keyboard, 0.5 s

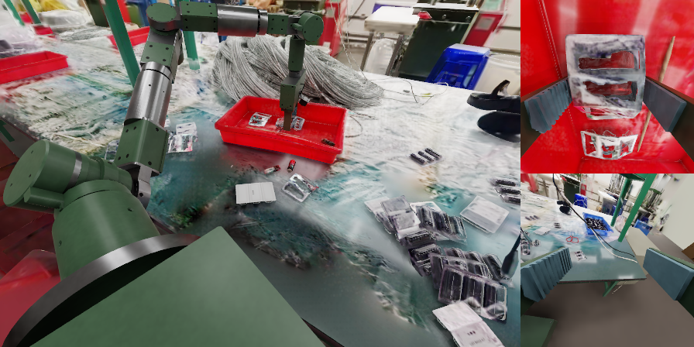R 446 77 -297, 72 37 59, 69 -29 -66, 86. L 103 377 698, 0 100 1, -33 1 -94, 74. Base. Head 49 41. Camera 399, 0 66 75, 100 0 0

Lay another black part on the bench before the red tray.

L> d7 r69 s9 e4 x4
